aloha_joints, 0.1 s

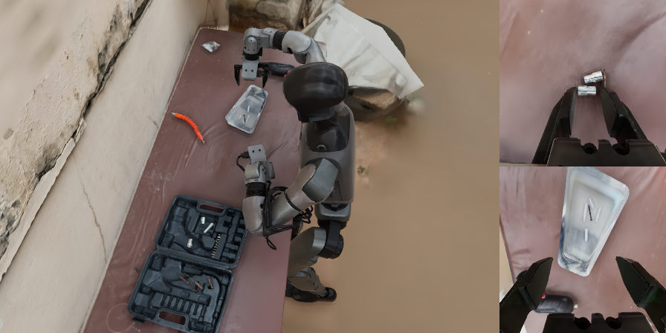R joints -72 -83 73 45 23 -32 82, 256 -341 124, -2 17 -99, 100 5 -1, 81. L joints -54 33 -61 -24 -81 67 36, 176 -32 17, 18 -46 -87, -92 -39 1, 30. Camera 73 674 1119, 10 -55 -83, -98 -19 1
[-0.942, 0.576, -1.058, -0.426, -1.417, 1.176, 0.633, 0.37, -1.260, -1.450, 1.279, 0.792, 0.395, -0.554, 1.439, 0.99]

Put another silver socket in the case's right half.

[-0.936, 0.578, -1.072, -0.416, -1.372, 1.162, 0.607, 0.36, -1.260, -1.450, 1.279, 0.792, 0.395, -0.554, 1.439, 1.00]
